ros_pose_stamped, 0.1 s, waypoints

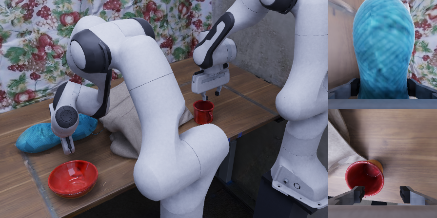R 461 -276 114, -21 3 -98, 5 -100 -5, 62. L 640 341 77, 73 -11 -68, 67 -10 74, 73. Camera -455 628 856, 69 -49 -54, -58 -82 0
right_pose: {position: {x: 0.4606, y: -0.2762, z: 0.1144}, orientation: {x: -0.994, y: -0.029, z: 0.105, w: 0.020}}
right_gripper: {position: 0.0624}
left_pose: {position: {x: 0.6401, y: 0.3413, z: 0.0773}, orientation: {x: 0.695, y: 0.596, z: 0.262, w: 0.305}}
left_gripper: {position: 0.0732}

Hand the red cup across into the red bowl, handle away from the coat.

right_pose: {position: {x: 0.4603, y: -0.2748, z: 0.1045}, orientation: {x: -0.994, y: -0.029, z: 0.106, w: 0.024}}
right_gripper: {position: 0.0388}
left_pose: {position: {x: 0.6381, y: 0.3424, z: 0.0716}, orientation: {x: 0.692, y: 0.603, z: 0.257, w: 0.302}}
left_gripper: {position: 0.0780}
